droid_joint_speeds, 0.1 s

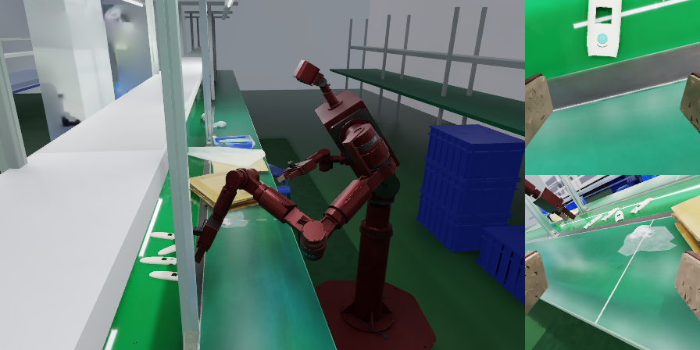R joints 89 -100 -91 -122 67 48 -58, 407 -92 145, 71 67 -22, 55 -72 -42, 74. L joints 0 56 -44 -89 -46 89 -30, 703 454 92, 41 -4 -91, -11 -99 -1, 74. Base. Head 6 60. Camera 488 1557 762, 1 -94 -34, -100 -1 0

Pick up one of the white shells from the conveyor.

[0.00, 0.00, 0.00, 0.00, 0.00, 0.00, 0.00, 0.00, 0.00, 0.00, 0.00, 0.00, 0.00, 0.00, 0.00, 0.00, 0.049, 0.005, -0.04, 0.00, 0.00]
